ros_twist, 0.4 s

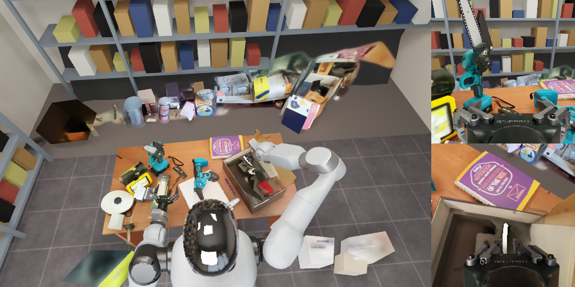R 592 -256 131, 43 12 -90, 53 -84 13, 20. L 428 227 177, 96 -12 -25, -13 -99 0, 102. Camera -140 -8 1393, 56 -3 -83, -8 -100 -1

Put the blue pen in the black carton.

right_twist: {linear: {x: -0.042, y: 0.039, z: 0.005}, angular: {x: -0.05, y: -0.04, z: -0.02}}
right_gripper: {position: 0.021}
left_twist: {linear: {x: 0.000, y: 0.000, z: 0.000}, angular: {x: 0.00, y: 0.00, z: 0.00}}
left_gripper: {position: 0.102}
